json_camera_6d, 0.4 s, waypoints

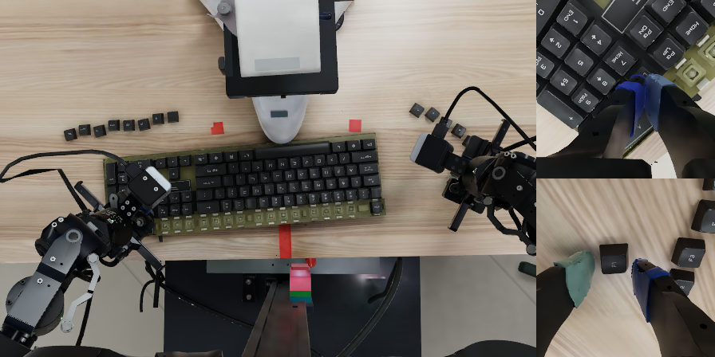R 294 -10 829, 3 -8 100, 42 -90 -8, 25. L -185 53 820, 22 -13 97, 71 70 -7, 0. Camera 853, -4 -7 -100
{"right": {"position": [0.294, -0.010, 0.829], "rotation": [-0.906, -0.423, -0.004, 0.422, -0.903, -0.084], "gripper": 0.025}, "left": {"position": [-0.185, 0.053, 0.820], "rotation": [0.668, -0.701, -0.248, 0.710, 0.701, -0.070], "gripper": 0.000}}

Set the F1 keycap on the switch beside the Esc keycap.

{"right": {"position": [0.294, -0.011, 0.829], "rotation": [-0.907, -0.422, -0.003, 0.420, -0.903, -0.090], "gripper": 0.011}, "left": {"position": [-0.185, 0.053, 0.820], "rotation": [0.668, -0.702, -0.248, 0.710, 0.701, -0.070], "gripper": 0.000}}
